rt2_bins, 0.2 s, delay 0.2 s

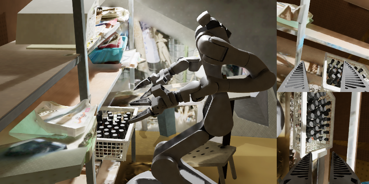R 374 -215 -66, 81 4 -59, 59 6 81, 62. L 349 252 2, 92 -2 -39, 11 -94 31, 119. Camera 113 1715 652, 13 -93 -34, -99 -14 0

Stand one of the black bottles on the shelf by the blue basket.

0 132 133 116 85 138 164 165 128 128 128 128 128 128 2
